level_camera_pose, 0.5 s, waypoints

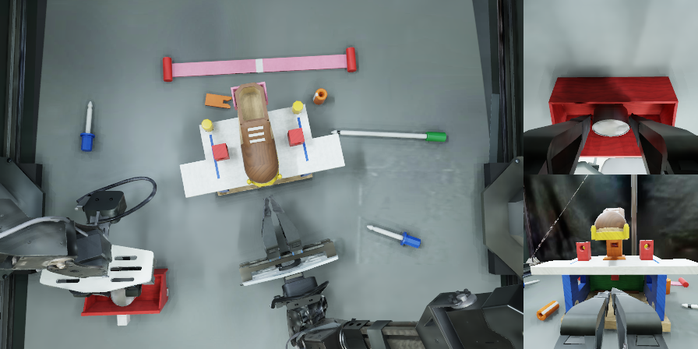R 10 643 -2, -28 -12 95, 96 3 29, 0. L -228 668 -140, 1 92 -39, 100 0 2, 37. Camera 714, -1 100 7, 100 1 0
R503661250472488595596503529000 L443667215501592461600500502037

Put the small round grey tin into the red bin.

R503661250472487595596503528000 L443671216498592461600503503000
